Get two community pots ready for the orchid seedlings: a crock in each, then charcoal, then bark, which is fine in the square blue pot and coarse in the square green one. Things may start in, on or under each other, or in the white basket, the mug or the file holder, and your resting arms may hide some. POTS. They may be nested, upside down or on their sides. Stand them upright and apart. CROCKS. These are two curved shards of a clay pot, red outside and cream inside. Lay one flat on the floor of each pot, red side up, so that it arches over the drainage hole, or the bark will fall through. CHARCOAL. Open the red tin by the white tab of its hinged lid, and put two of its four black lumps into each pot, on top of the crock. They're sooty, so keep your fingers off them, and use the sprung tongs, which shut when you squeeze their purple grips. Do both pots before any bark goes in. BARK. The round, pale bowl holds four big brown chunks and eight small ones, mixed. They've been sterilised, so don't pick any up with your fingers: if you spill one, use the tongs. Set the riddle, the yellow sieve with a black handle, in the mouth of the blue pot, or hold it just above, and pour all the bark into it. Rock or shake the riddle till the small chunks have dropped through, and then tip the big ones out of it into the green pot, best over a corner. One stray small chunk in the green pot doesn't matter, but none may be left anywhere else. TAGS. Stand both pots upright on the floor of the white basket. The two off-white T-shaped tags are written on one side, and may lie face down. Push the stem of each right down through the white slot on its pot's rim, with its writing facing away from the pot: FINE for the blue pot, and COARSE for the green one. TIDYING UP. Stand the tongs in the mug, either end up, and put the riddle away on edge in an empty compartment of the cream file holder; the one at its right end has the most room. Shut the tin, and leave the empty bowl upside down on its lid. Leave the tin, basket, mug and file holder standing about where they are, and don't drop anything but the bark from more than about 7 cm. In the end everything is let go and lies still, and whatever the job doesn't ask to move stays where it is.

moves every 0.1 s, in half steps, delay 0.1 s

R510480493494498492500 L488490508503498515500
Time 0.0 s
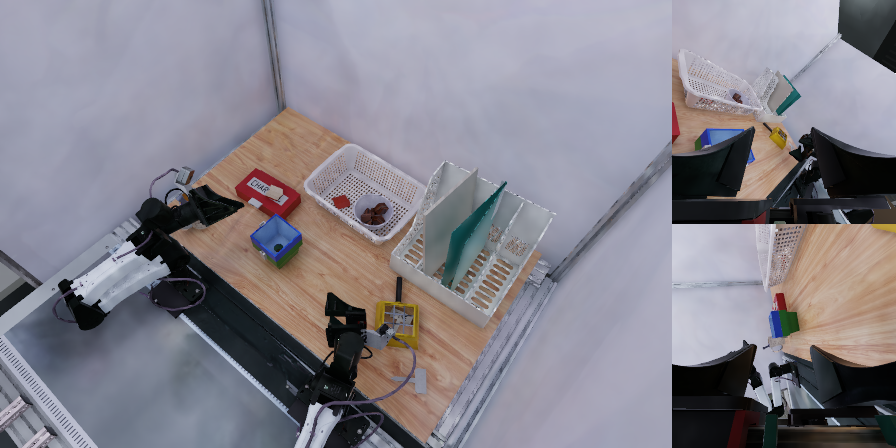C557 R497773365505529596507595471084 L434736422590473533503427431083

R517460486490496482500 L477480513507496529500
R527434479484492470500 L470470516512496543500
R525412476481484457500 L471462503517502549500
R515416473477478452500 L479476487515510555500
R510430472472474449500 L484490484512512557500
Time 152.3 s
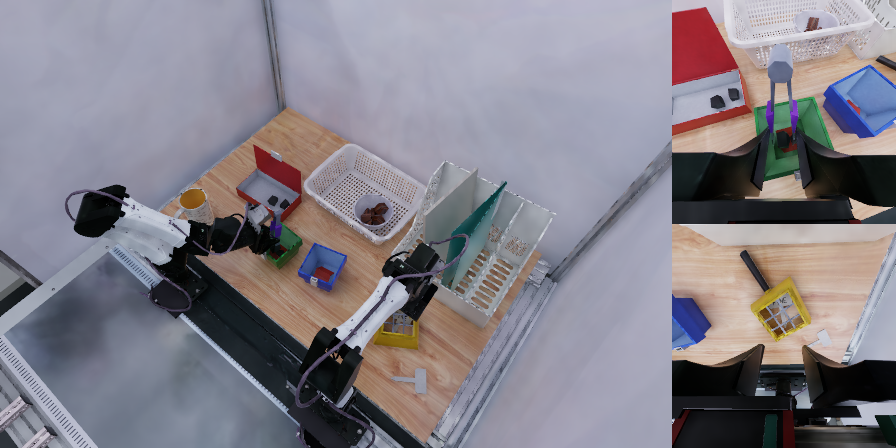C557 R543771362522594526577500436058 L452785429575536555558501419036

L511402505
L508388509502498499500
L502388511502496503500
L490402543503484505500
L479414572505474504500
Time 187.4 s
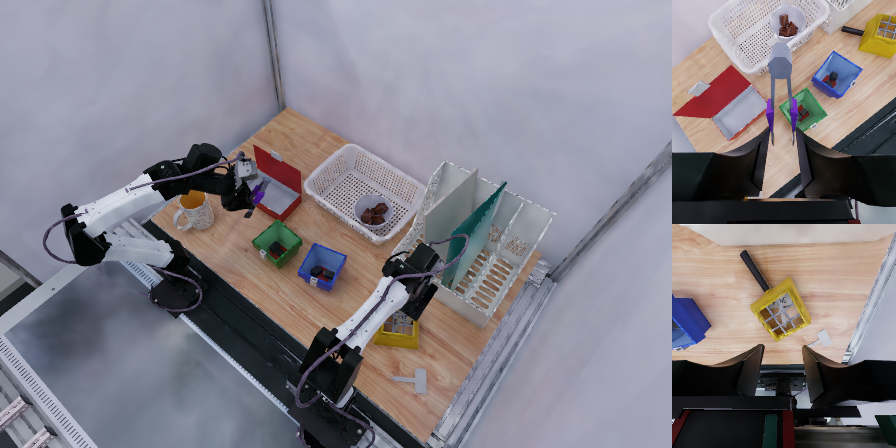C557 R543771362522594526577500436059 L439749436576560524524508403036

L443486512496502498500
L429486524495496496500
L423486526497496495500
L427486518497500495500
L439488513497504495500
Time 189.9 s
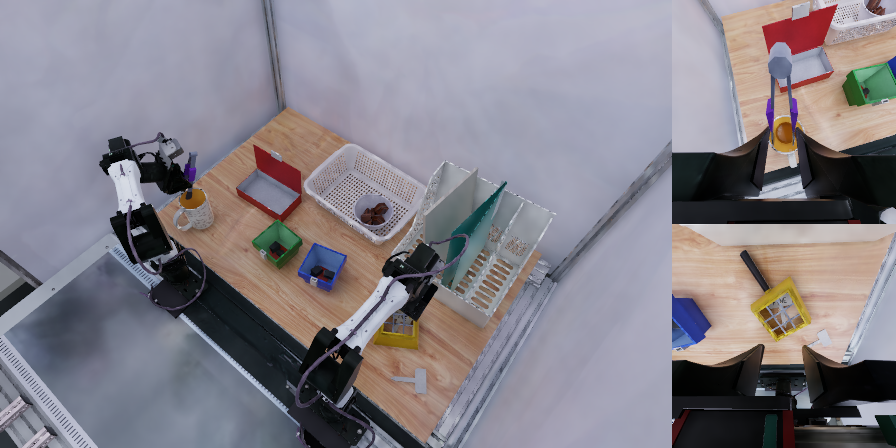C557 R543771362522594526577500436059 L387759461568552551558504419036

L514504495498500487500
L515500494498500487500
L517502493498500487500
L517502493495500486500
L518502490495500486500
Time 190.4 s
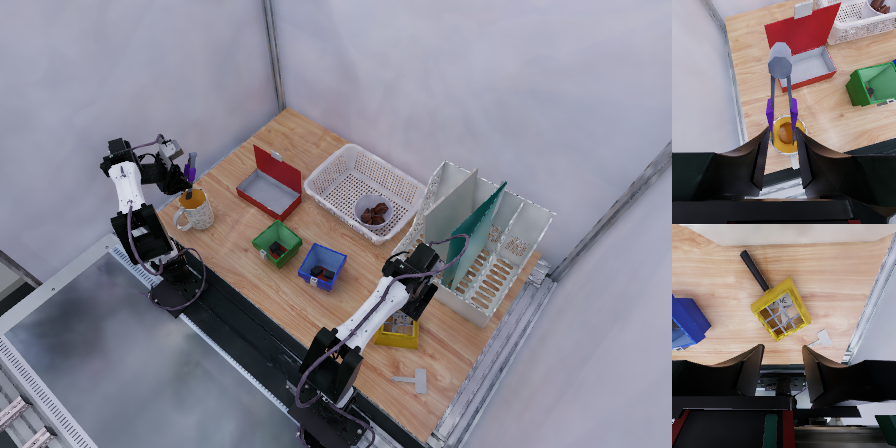C557 R543771362522594526577500436059 L386760462568551553559505419036

L514500493497502488500
L511500495497502492500
L508498497
L505500497
L502502496
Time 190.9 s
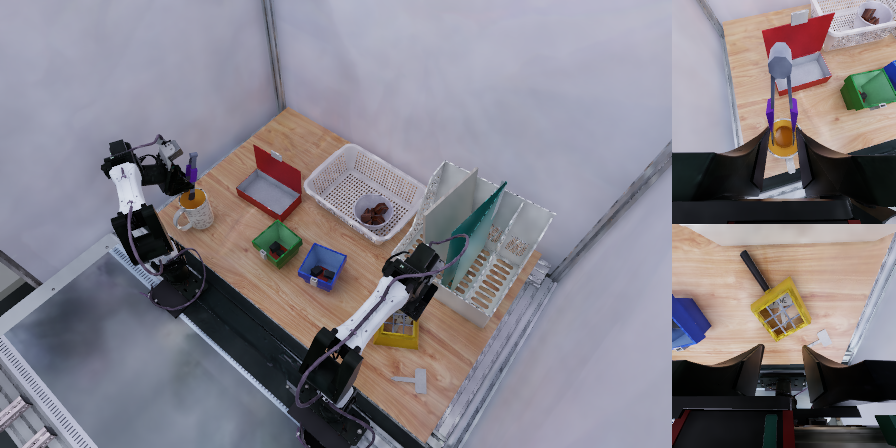C557 R543771362522594526577500436059 L388760461571548552559501419036

hold
hold
hold
hold
hold
hold
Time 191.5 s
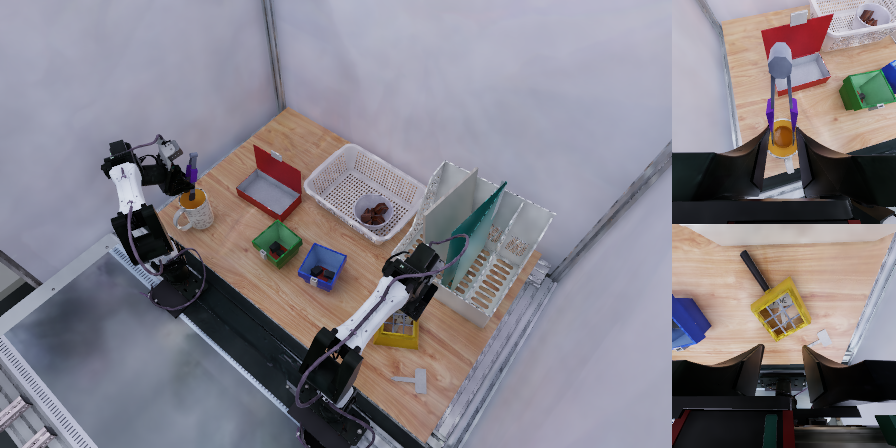C557 R543771362522594526577500436059 L388760461571548552559500419036

hold
hold
L497518499
L497534499
L497550499
L495552506507500503500
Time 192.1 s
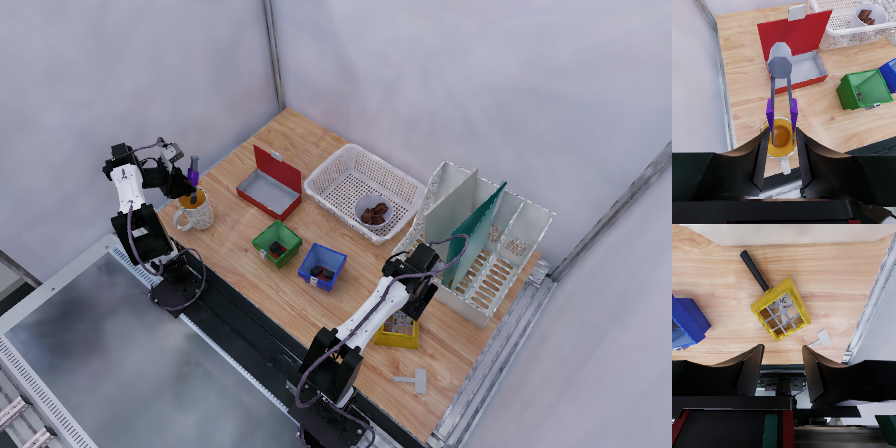C557 R543771362522594526577500436059 L389763459572549550559496419036

L492550513511500505500
L491546516512500507500
L492530517512500507500
L492524517512500507500
L490522517512500507500
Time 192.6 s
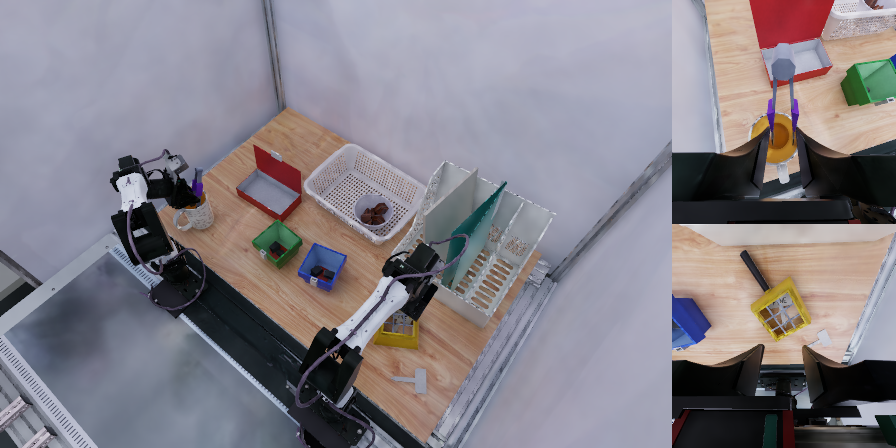C557 R543771362522594526577500436059 L389774458572549549559495419036

L491524516511500505500
L493520514508500504500
L493512514508500504500
L493510514508500504500
L492512513507500503500
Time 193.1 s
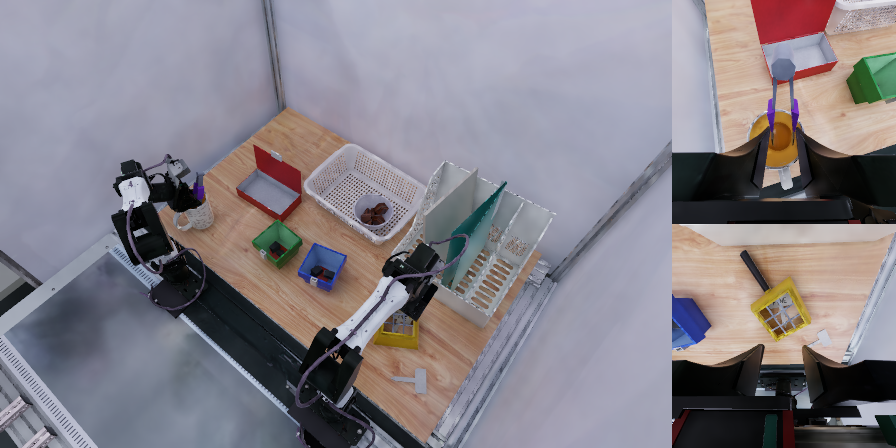C557 R543771362522594526577500436059 L389778459572548550559497419036

L493518512505500504500
L493518512505500504500
L495512511507500503500
L494508509
L495508506
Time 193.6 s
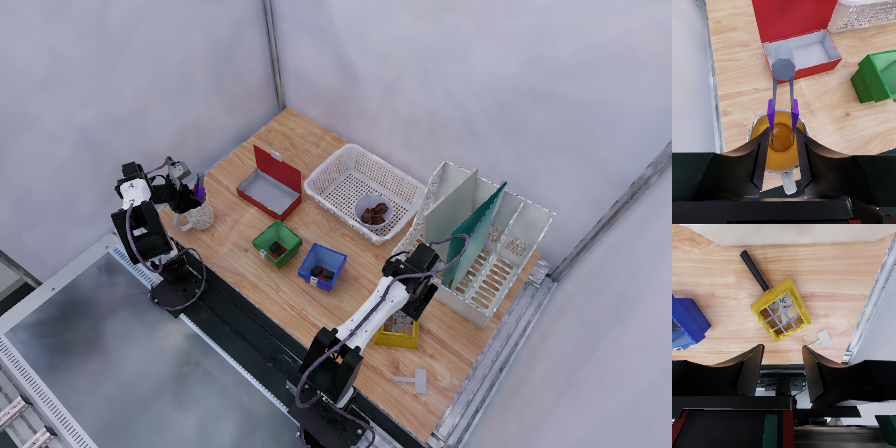C557 R543771362522594526577500436059 L389780460572548551559499419036

L496506505
L496506505
L496506505
L495506503
L497506502
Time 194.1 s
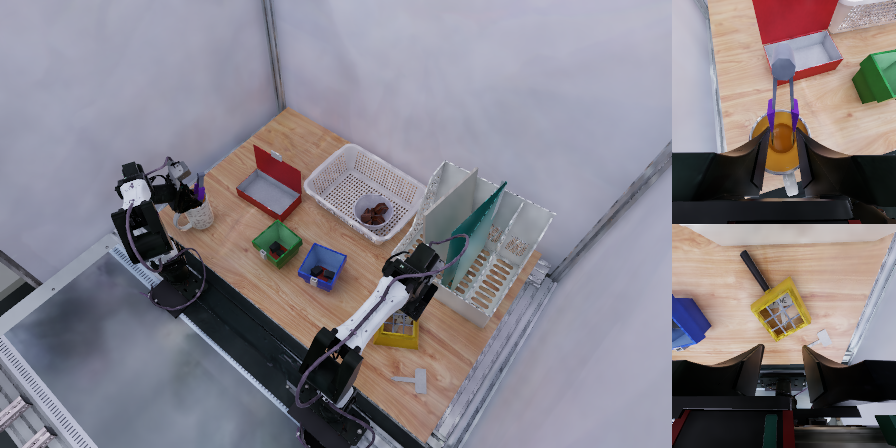C557 R543771362522594526577500436059 L389780460572547552559500419036

L497506499
L497504499
L497504499
L497504499
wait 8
L499502498499500503513
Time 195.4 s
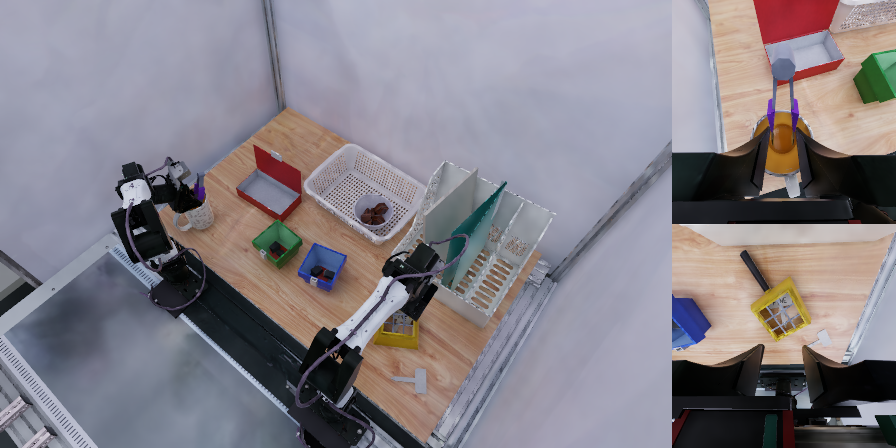C557 R543771362522594526577500436059 L389781460572547552559500419036

L499502498499500503513
L498504497497498502510
L497506495
L497506495
L497506495
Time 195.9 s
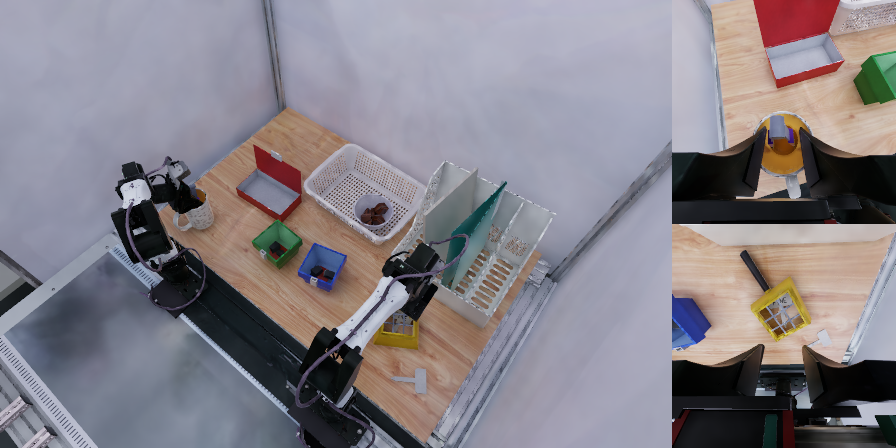C557 R543771362522594526577500436059 L389780461572545552558501419047

L497506495
L498506497
L485490486
L472474476
L459456465
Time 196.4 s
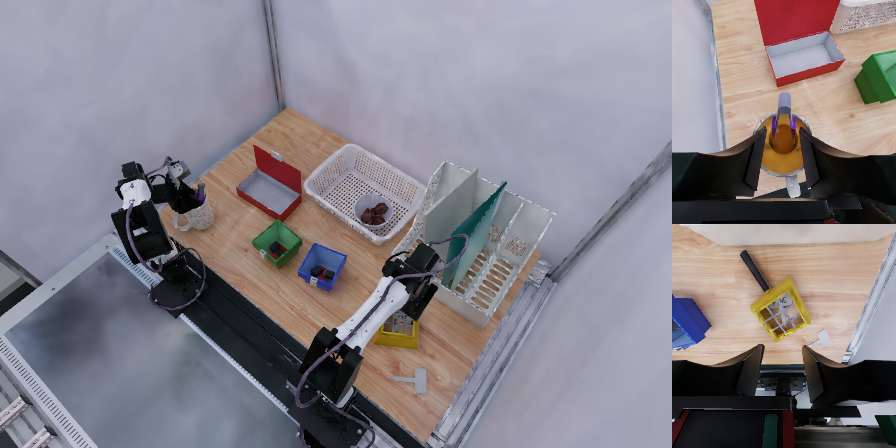C557 R543771362522594526577500436059 L388780460571547553559501419047

L454436461
L464416464504506499500
L472402466506506501500
L500404486506504505500
L523416506504500507500
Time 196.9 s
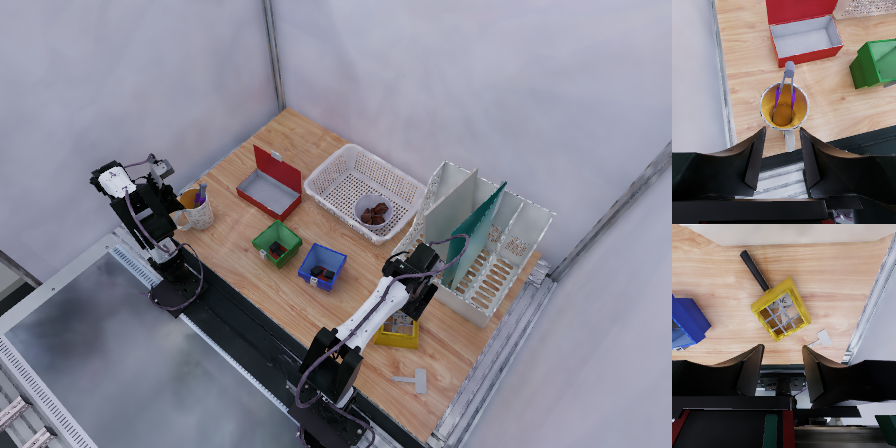C557 R543771362522594526577500436059 L376773453566556550563496422048

L546432525502496506500
L552434537502490506500
L548436557502484506490
L550436570503480505490
L558436582503478505485
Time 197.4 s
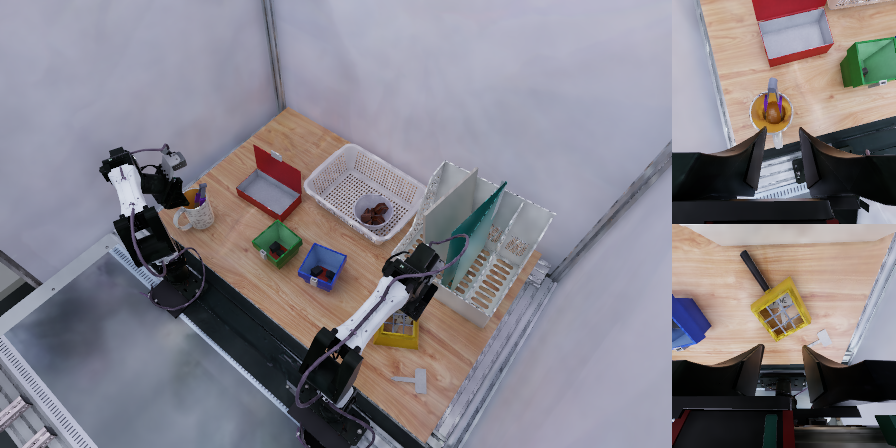C557 R543771362522594526577500436059 L385767452560567542561495421042

L567434588504476507492
L557434584509476503495
L561434587510476500492
L564438587507476500493
L579438591508480502495
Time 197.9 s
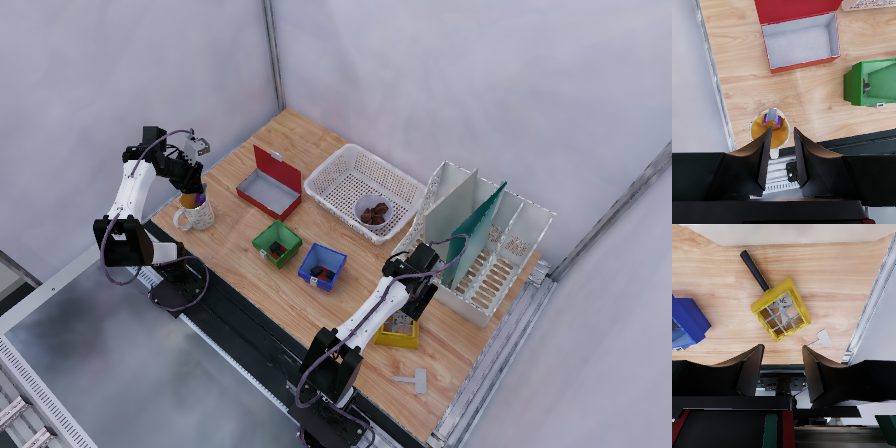C557 R543771362522594526577500436059 L395764460548578540568495427027

L569440577512486497500
L568440575514486495492
L572440574513486494492
L592438582511490495495
L583444569510494490500
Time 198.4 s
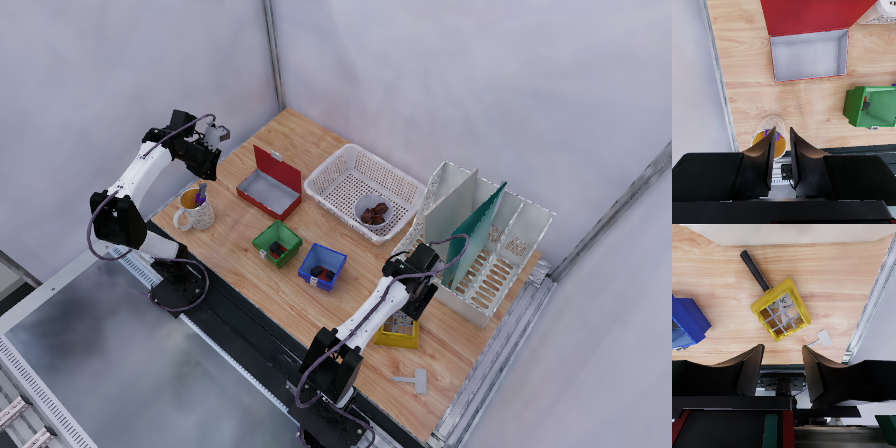C557 R543771362522594526577500436059 L406762469537585539574499433017

L579448567510492490493
L583448565509490492493
L600446570506494491495
L588454554505498489500
L581462549502496489500
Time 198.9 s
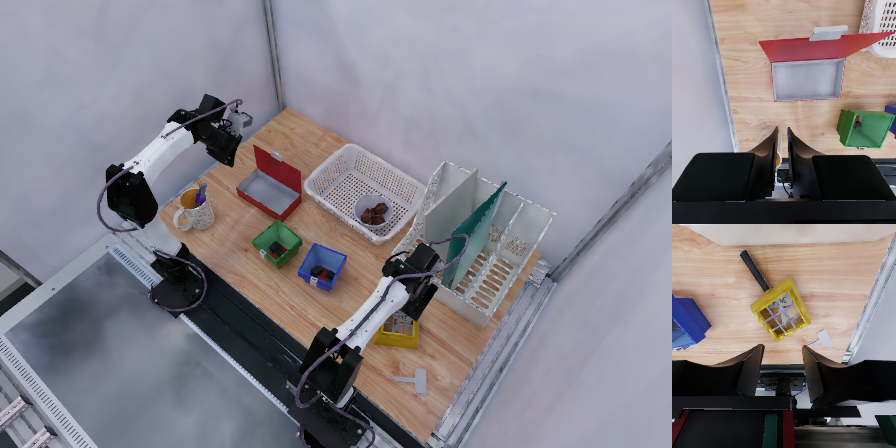C557 R543771362522594526577500436059 L419759480529587539577502437009

L580462547500494490500
L600458558500496490500
L586464545502498489500
L582472539500498490491
L581472537500498490491
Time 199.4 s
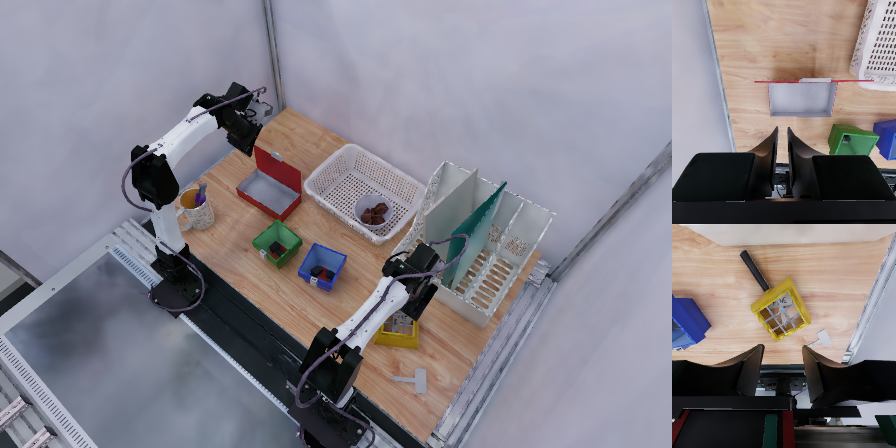C557 R543771362522594526577500436059 L430759488523590537580504440007

L597466550501498487500
L606482553503500486500
L602494547500502486500
L599500542502502484500
L578488529503504483500
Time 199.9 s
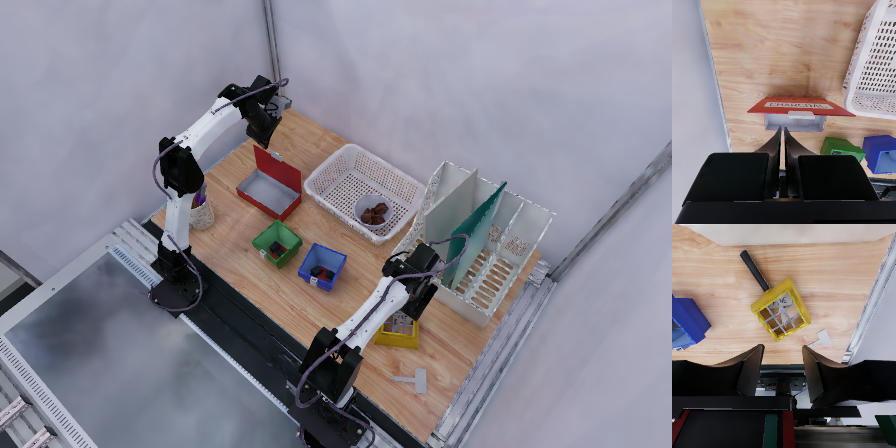C557 R543771362522594526577500436059 L444761498520591536582505442000

L564506519503504483500
L552524513503504483500
L552528516505504482500
L550542517506506481500
L551536518511506478500
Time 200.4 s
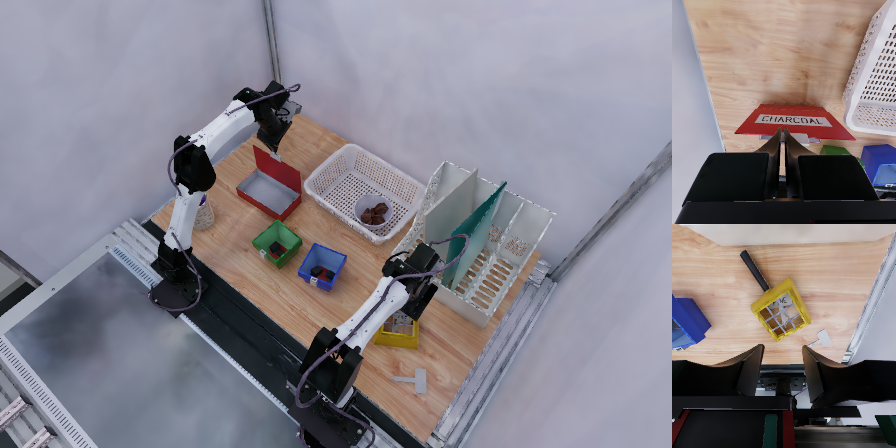C557 R543771362522594526577500436059 L449770500517593534582505443000

L547518516510506476500
L547482516514506474500
L542440508517506472500
L532428493517506472500
L512426468514506474500
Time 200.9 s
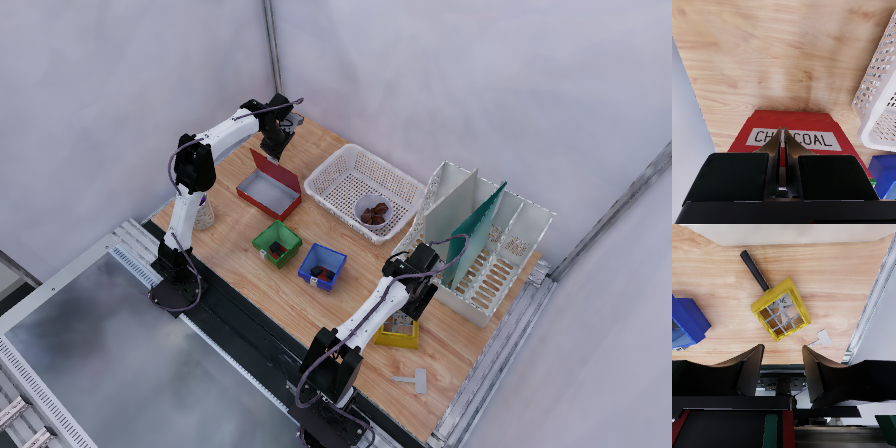C557 R543771362522594526577500436059 L449781500515594531582506443000

L503422454514506474500
L496428445514506474500
L496442440512506475500
L496462440510506476500
L495478443510506476500
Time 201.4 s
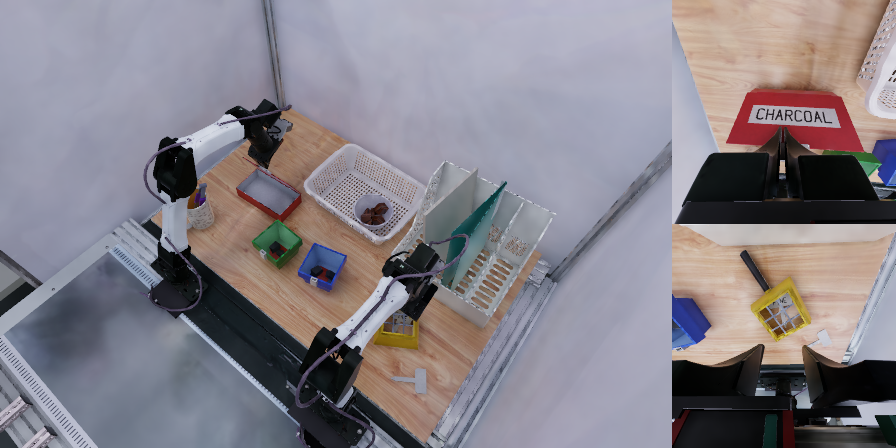C557 R543771362522594526577500436059 L440777488515594531582505443000

L498492448511506478500
L501500451511506478500
L507510461512506475500
L512520468512506475500
L519526482512506475500
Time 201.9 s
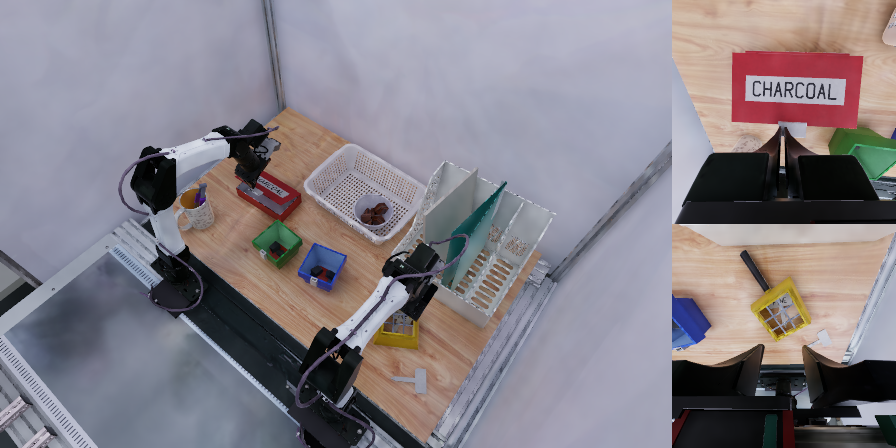C557 R543771362522594526577500436059 L430784473514595529582506443000

L529524493512506475500
L538514503514506474500
L545494513515506473500
L548488518515506473500
L550484520515506473500
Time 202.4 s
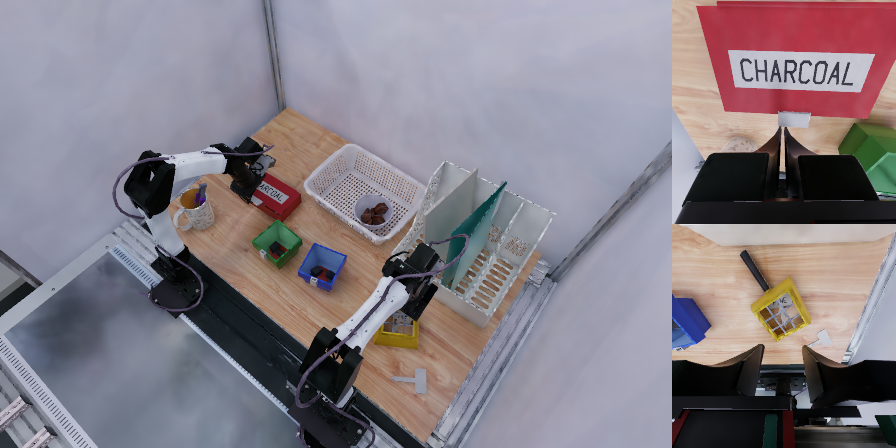C557 R543771362522594526577500436059 L426795468513595528582506443000

L547490519514506474500
L545490516512506475500
L545486516512506475500
L547486519512504475500
L550486520512506475500
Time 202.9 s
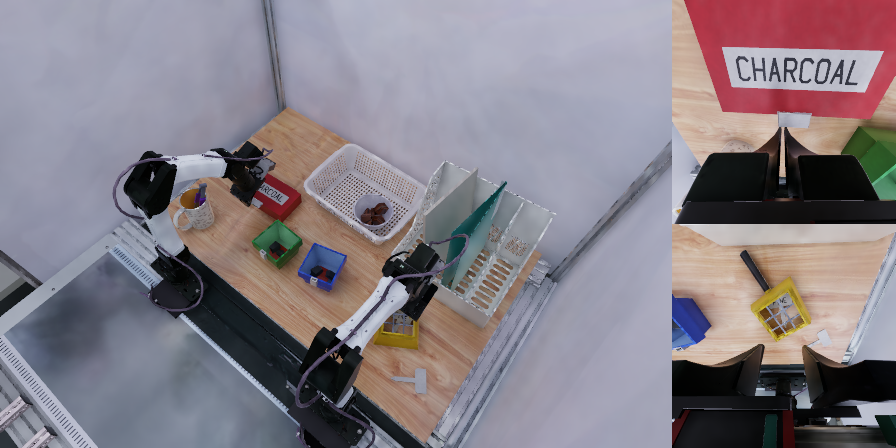C557 R543771362522594526577500436059 L425798467513595529582506443000

L551486521512506475500
L551486521512506475500
L552484523512506475500
L551480526512506475500
L551478526512506475500
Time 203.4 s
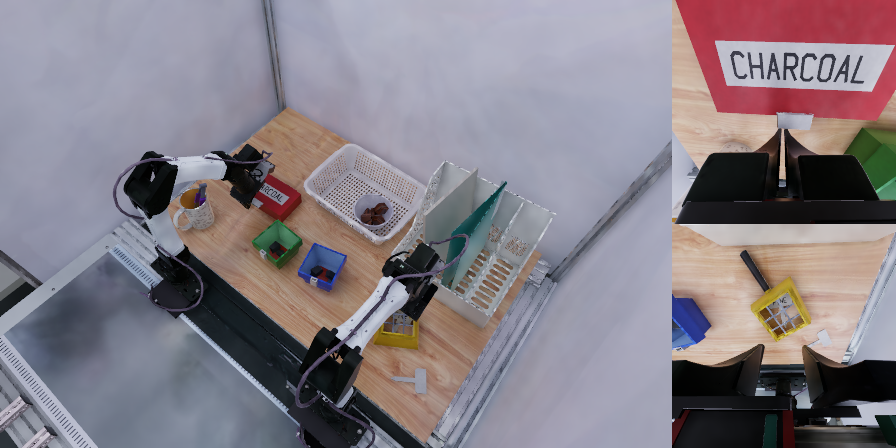C557 R543771362522594526577500436059 L425800466513595529582506443000

L553478525512506475500
L553478525512506475500
L553478525512506475500
L551478526512506475500
L547478523511504478500
L538480520509504482500
L529482514507502486500
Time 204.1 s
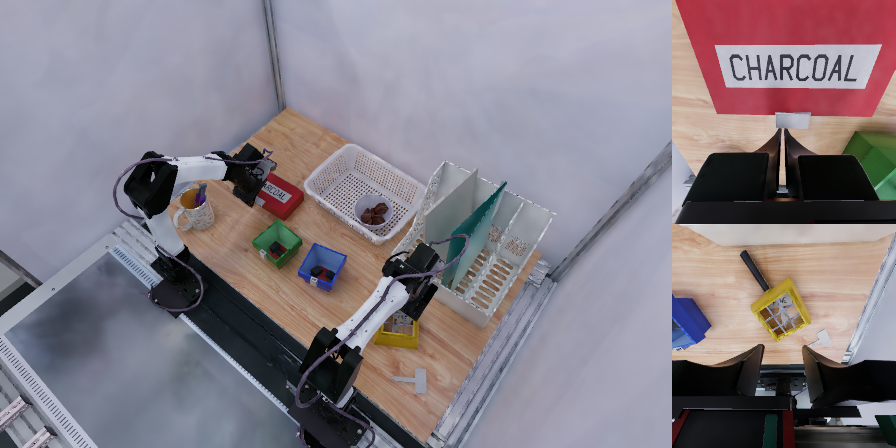C557 R543771362522594526577500436059 L428799468518593531581503442000

L517486510505502489500
L508488509504500495500
L502492506
L498496504
L497498502
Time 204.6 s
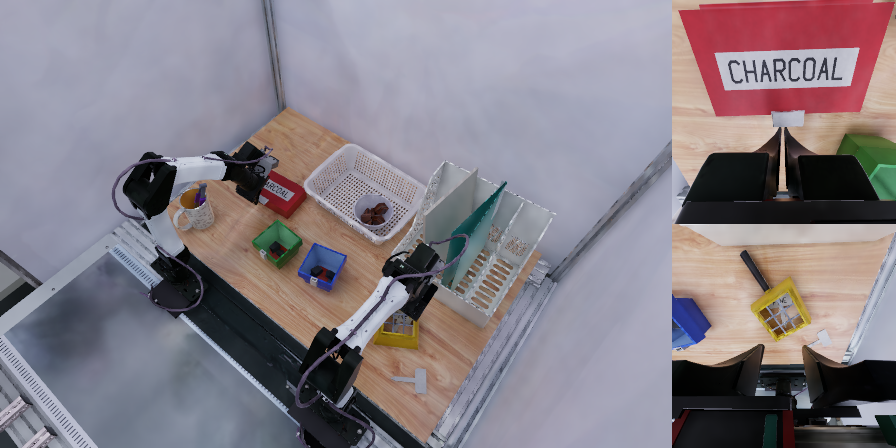C557 R543771362522594526577500436059 L432798469524591533581500441000

L497498502
L497496502
L497498502
L497498502
L498498501
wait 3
L501500497500498500515
L503502493500496500515
L505504489500496500529
L505508487499494503516
L501508487499496503540
L494510492499496503534
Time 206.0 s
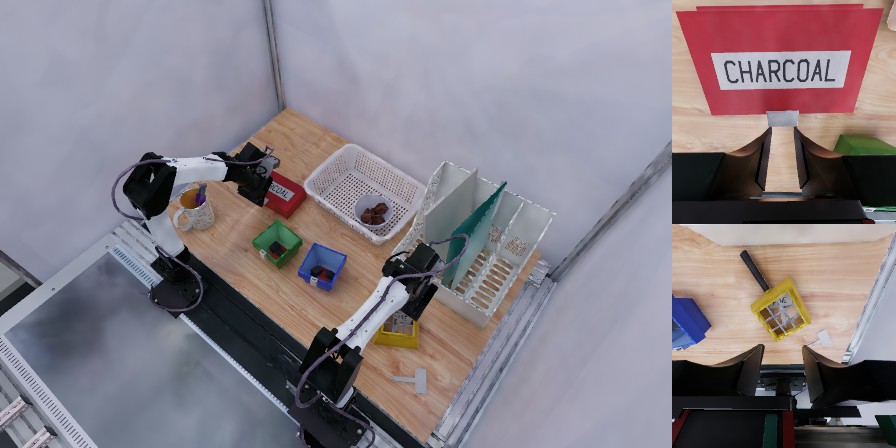C557 R543771362522594526577500436059 L434797468525591534582499442034

L491510494498496504525
L488510493
L487510492
L487510492
L487510492
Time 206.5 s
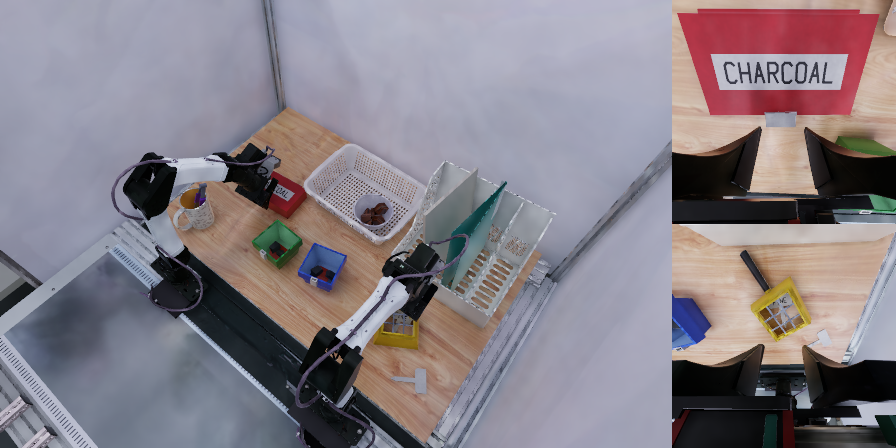C557 R543771362522594526577500436059 L434797469525590535582500443063

L492512496
L496512501
L497512502
L500512507
L503514512
L505514514
L501516509
L498516504
L498514501
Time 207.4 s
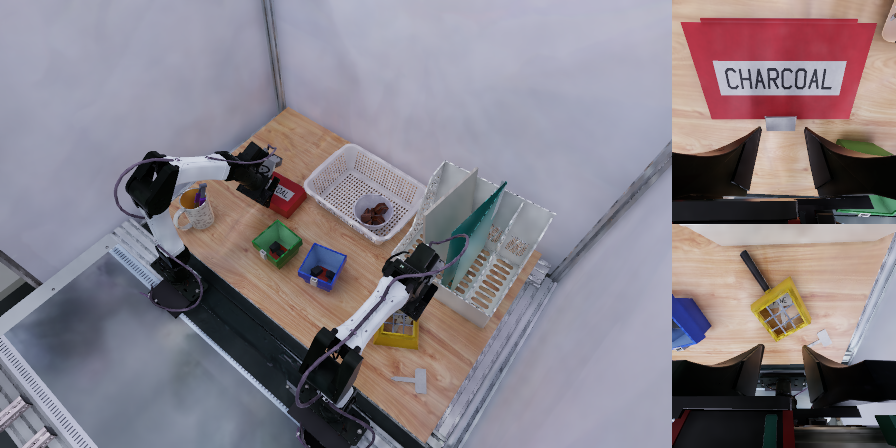C557 R543771362522594526577500436059 L435797470524590535582500443063

L497514502
L497514502
L497512502
L497508499
hold
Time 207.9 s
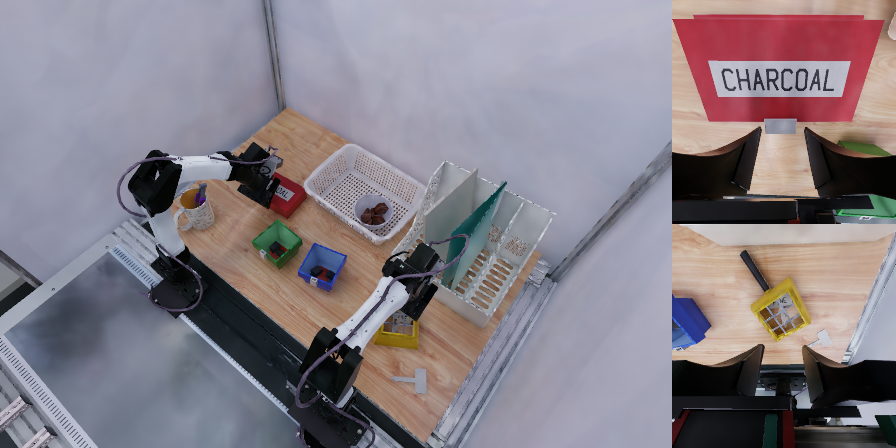C557 R543771362522594526577500436059 L435799470523591534582500443063

hold
hold
L496500501500502500488
L492500503500502500488
L495498503500502500460
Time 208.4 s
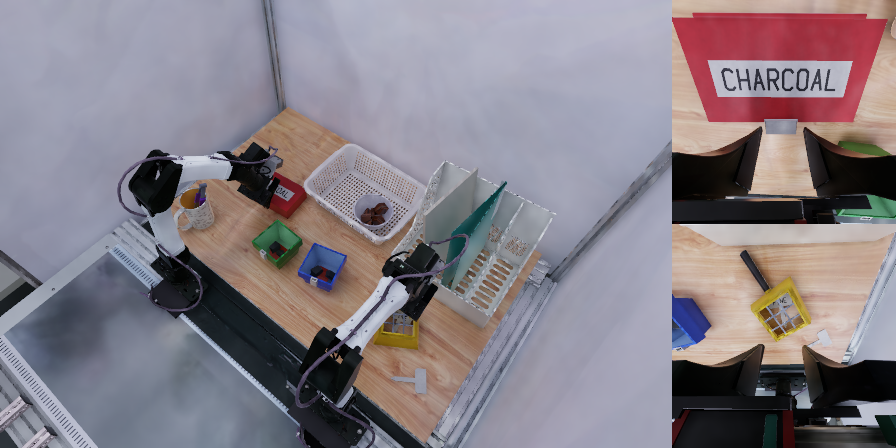C557 R543771362522594526577500436059 L435799470523591534583500444056

L496498501499502498460
L499500498500502500460
L499500498500502500460
L499500498500502500460
L493500493
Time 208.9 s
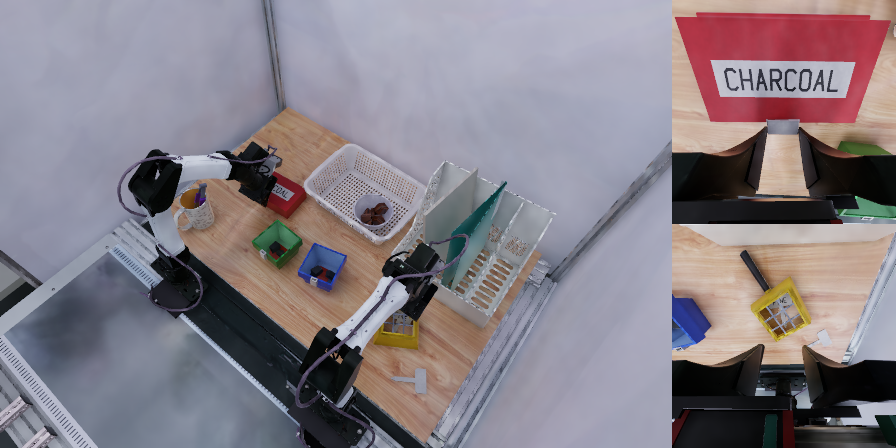C557 R543771362522594526577500436059 L434799471523591534583500444044

L487500487500504500490
L487500487
L482500484
L478500479
L476500475500504500490
L475500474
L476500475
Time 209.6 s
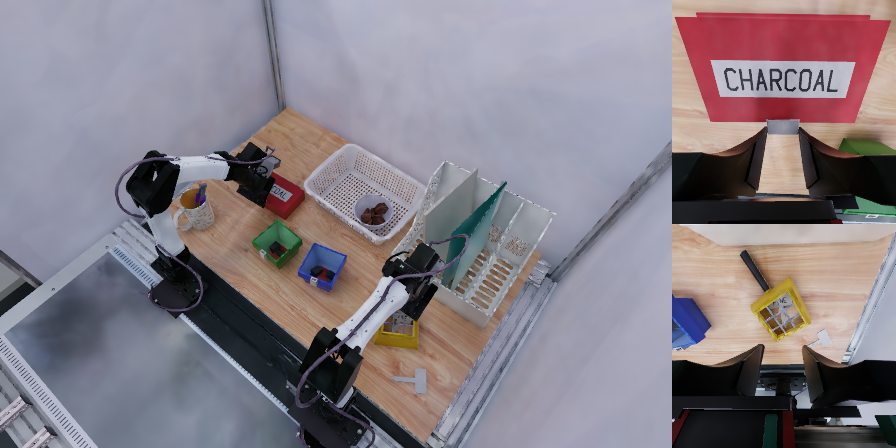C557 R543771362522594526577500436059 L433799470523591534582500443044

L479500476500504500490
L484502480
L488502482
L490502485
L490502485
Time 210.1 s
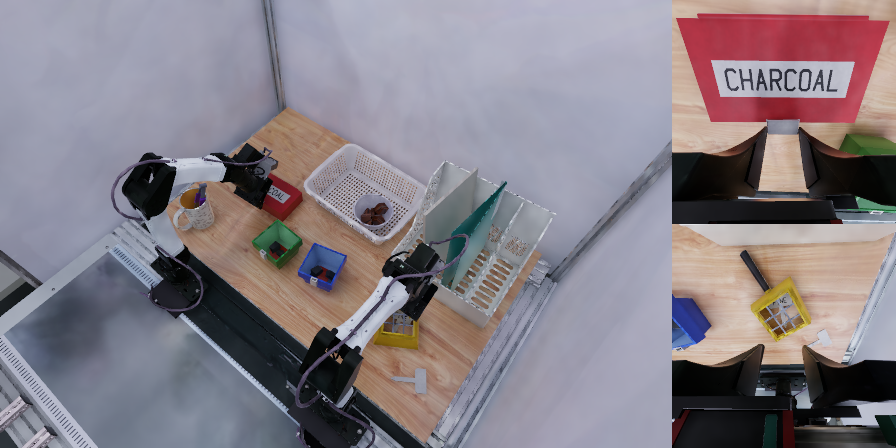C557 R543771362522594526577500436059 L431799468523591534581500442044

L490502485
L490502485
L491502487
L494502492
L498502497
hold
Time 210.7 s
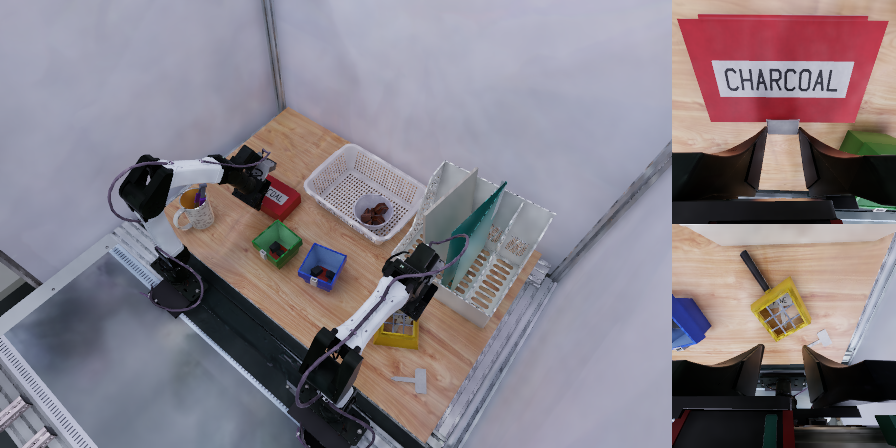C557 R543771362522594526577500436059 L430799467524591534581500441044

hold
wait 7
R503510519508490497495 L499502498500500500517
R507522539513482494495 L499502498500500500517
R510530558522470490490 L499502498500500500517
R509532571528460488493 L504498502
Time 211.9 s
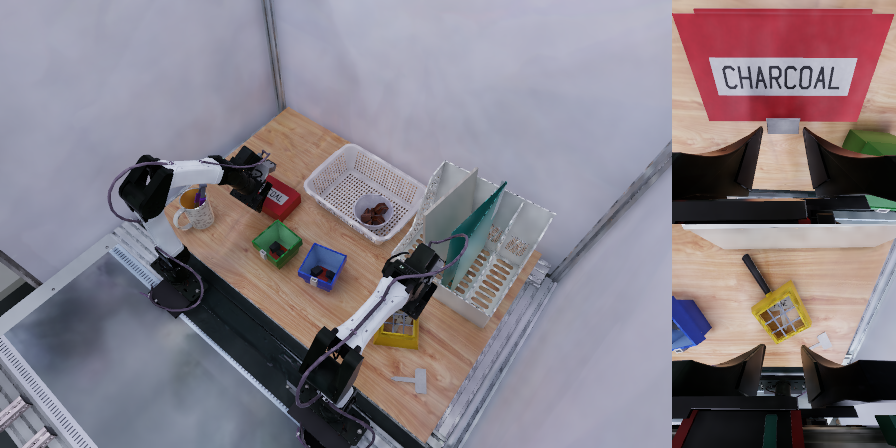C557 R543773364522593529579500438053 L429799466523591533581501441059

R512530579533452485490 L505494504
R515524582536450482494 L505494504
R513524583538448481492 L505496504
R512524581539448483495 L505494504
R512532579539448483500 L505494504
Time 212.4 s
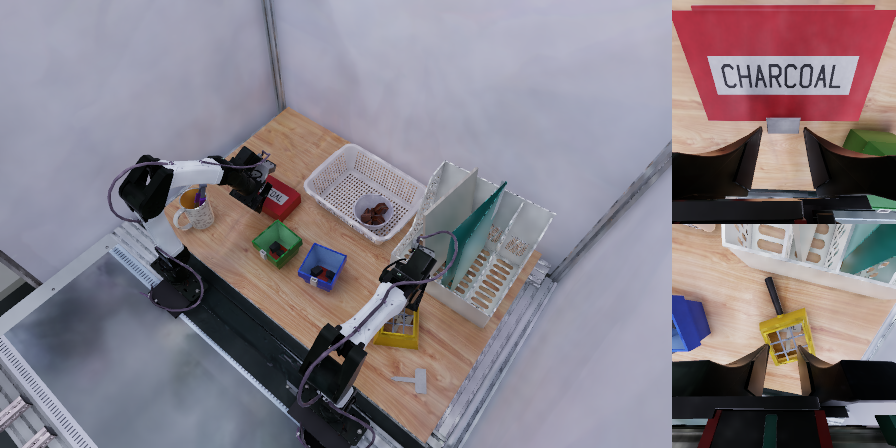C557 R544779374518586548591503459040 L429800466523592533581501441060

R512538574538450484500 L505496504
R511534563533460485500 L505496504
R512528550525472488500 L505496504
R514520541521480488500 L505496504
R512518535516486492500 L505496504
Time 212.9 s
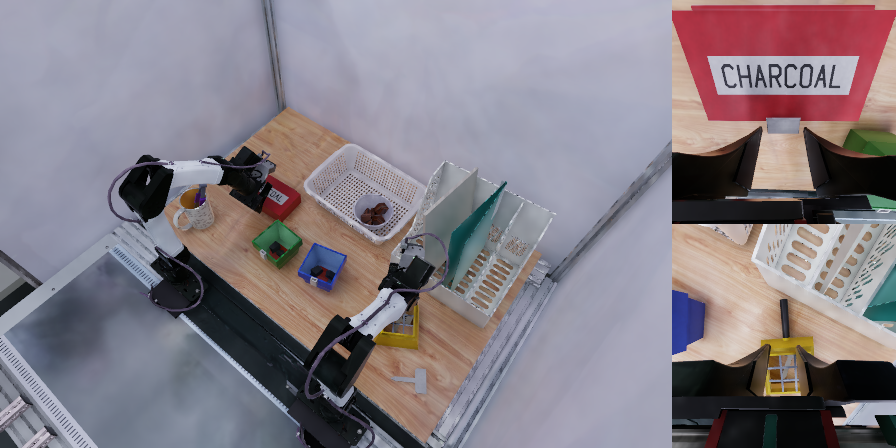C557 R544787383510577563598503480039 L429800466523592533581501441060

R509522528513490494500 L505496504
R505522521509492496500 L505496504
R503520519508492497500 L503496505
R502518518508492497500 L503496505
R501520519508492497500 L503496505
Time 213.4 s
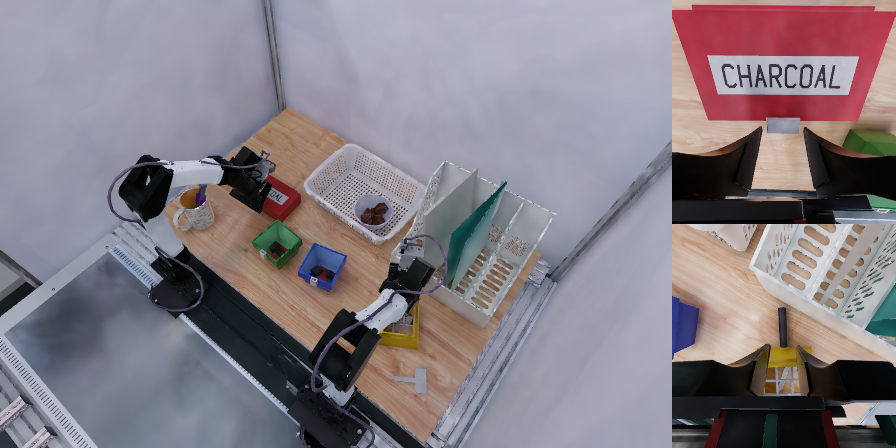C557 R546791386510574566599501483039 L429799466523592533581501441060

R498518516506492498500 L505496504
R499512513506492498500 L503496505
R500508510506494498500 L502496503
R498504508506494498500 L502496503
R496504508504494499500 L504498502
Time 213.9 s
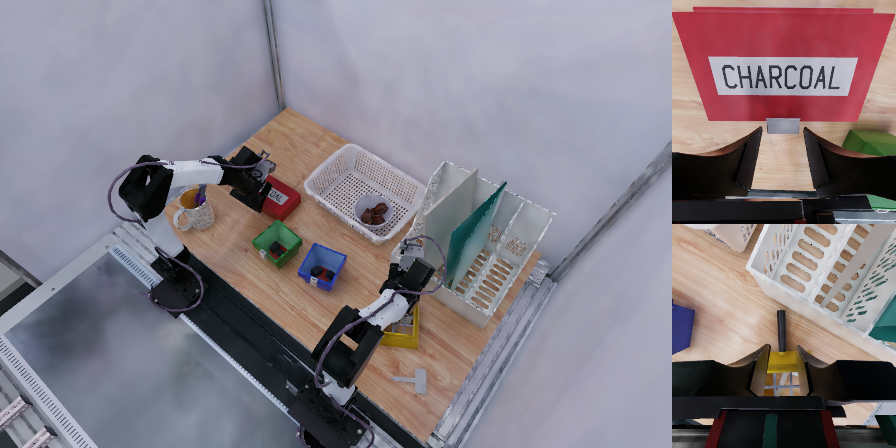C557 R546793387510574567599500484039 L429799466523591533581501441060

R496504508504494499500 L501498502
R496504508504494499500
R496504505502494499500
R498504504
hold
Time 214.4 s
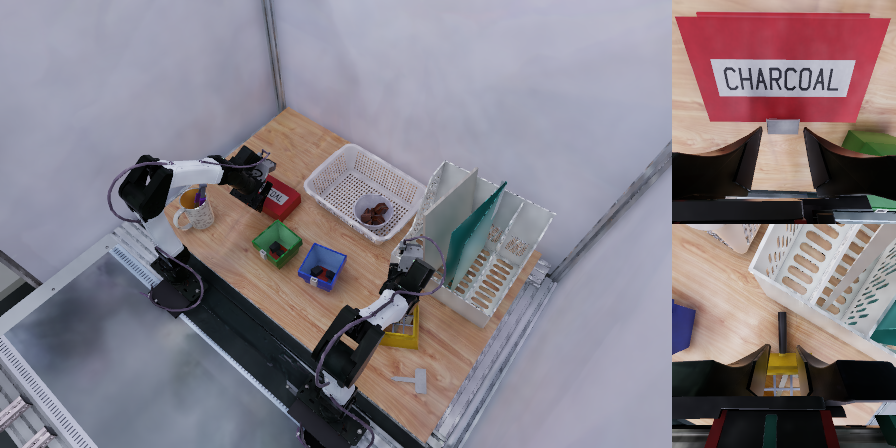C557 R546793388509573568599500486039 L430799467524591534581501441060

hold
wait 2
R501512504
R502526511
R503540512
R502548513
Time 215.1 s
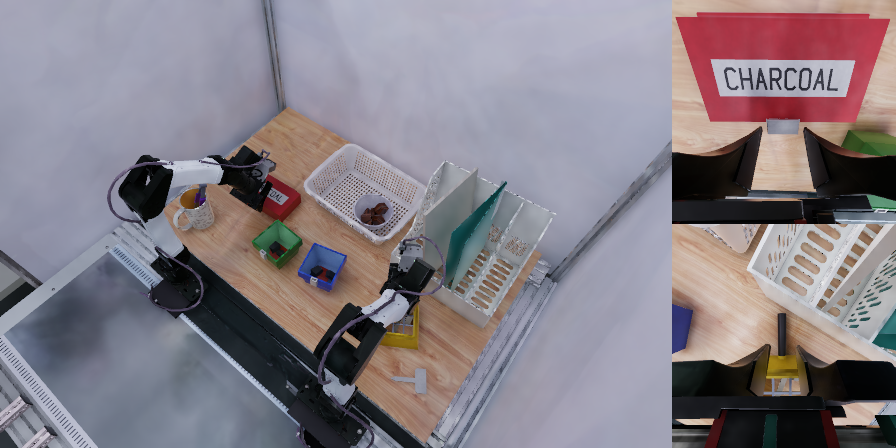C557 R546796389509572568599500487039 L430799467524591534581501441060

R500534510
R502524513
R502516513
R502520513
R500522507
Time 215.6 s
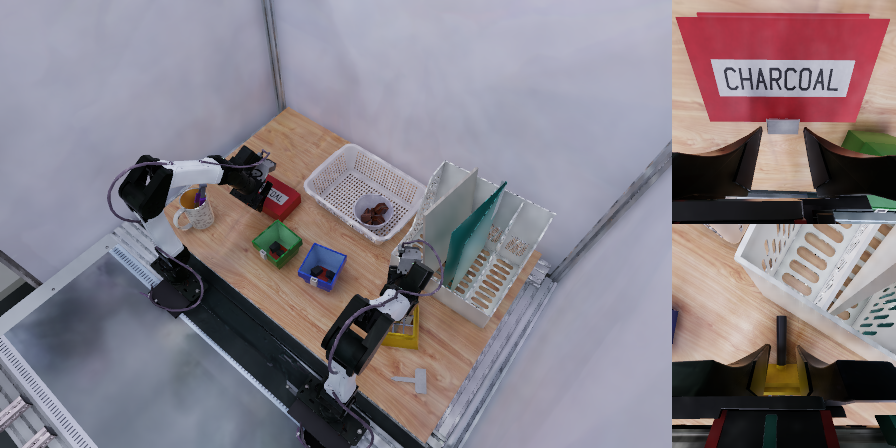C557 R547802391508572568599500488039 L430799467524591534581501441060

R499520506
R501518504
R502518506
R501520504
R499516503
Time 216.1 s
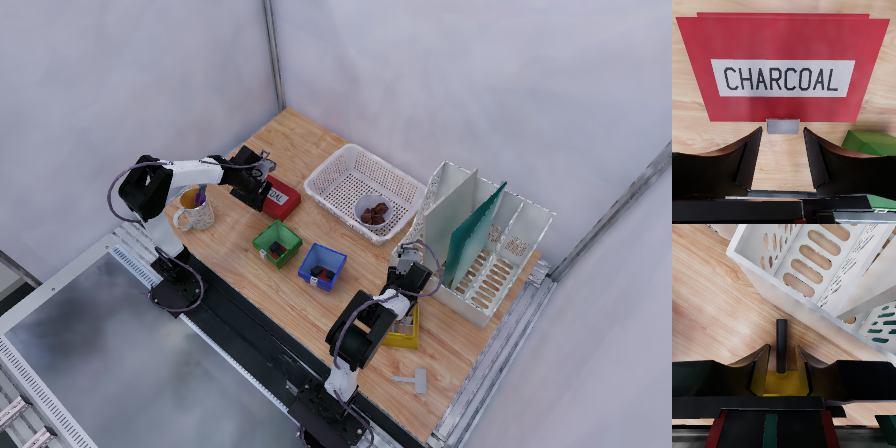C557 R547805392508572569599500489039 L430799467524591534581501441060

R500508500
hold
R499504498
R499504498
R499504498
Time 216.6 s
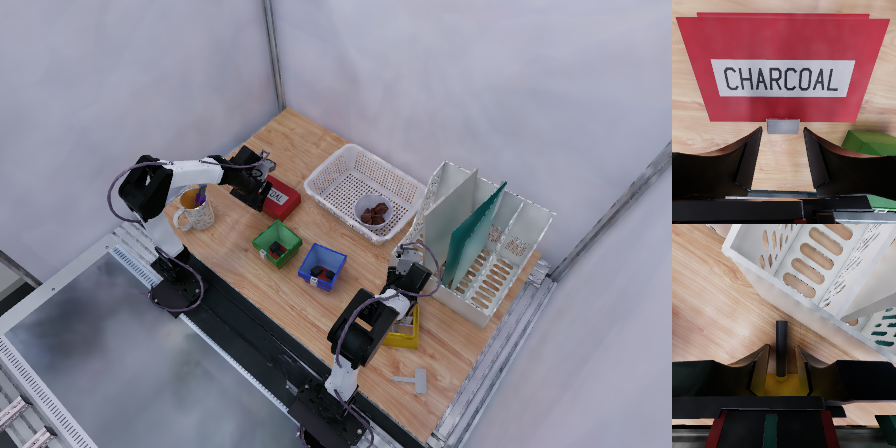C557 R547806393508572569599500489039 L430799467524591534581501441060

R499504496
R501504494
R502504496
R501502497
R499504496
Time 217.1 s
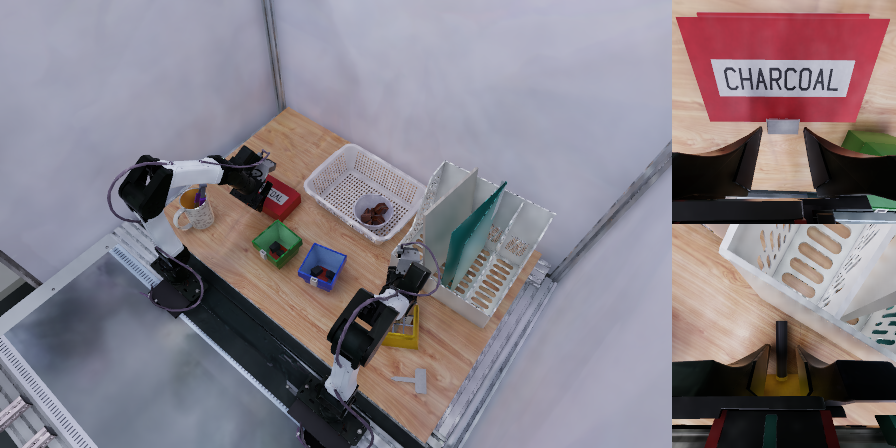C557 R547807393509572569599500487038 L430799467524591534581501441060

R499504496
R498502497
R498502497500500500462
R498504497500500500462
R498502497499498503476
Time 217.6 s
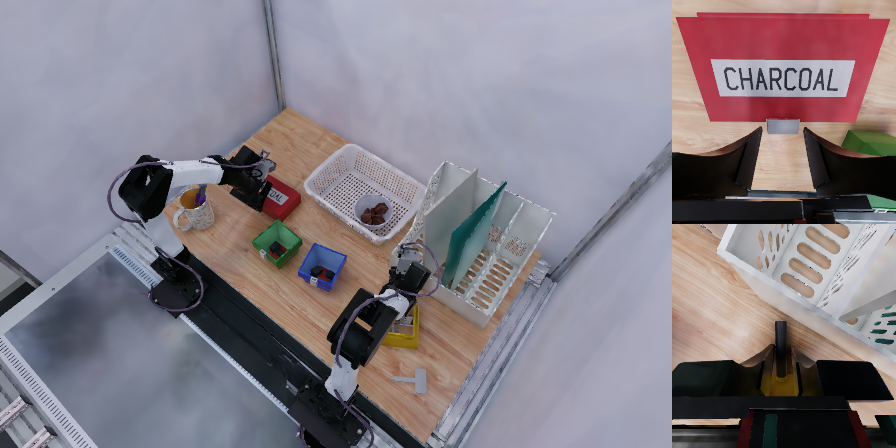C557 R547807393510572569599499486020 L430799467524591534581501441060

R497502495499498503484
R497502495499498503484
R495502496499498503484
R494488495
R493474493
R492452488
R493430486
R499408488
